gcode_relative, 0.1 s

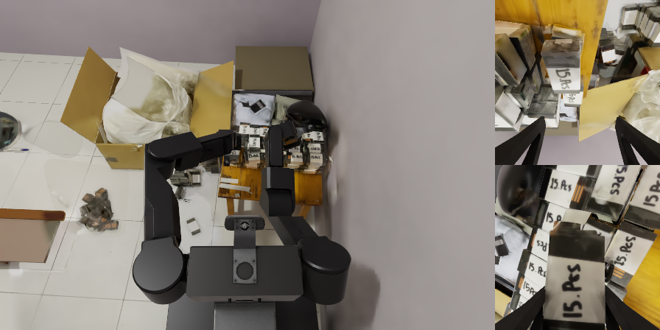R 606 -206 174, 39 -20 -90, -90 -29 -33, 50. L 604 61 140, 41 0 -91, 2 100 0, 69. Camera -142 7 1247, 50 -2 -86, -1 -100 2

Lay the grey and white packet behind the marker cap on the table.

T1 G91 G1 X-1.5 Y-0.6 Z0.1 A-0.3 B-0.2 C0.0 S34.3
T2 G91 G1 X0.0 Y0.0 Z0.0 A0.0 B0.0 C0.0 S69.7
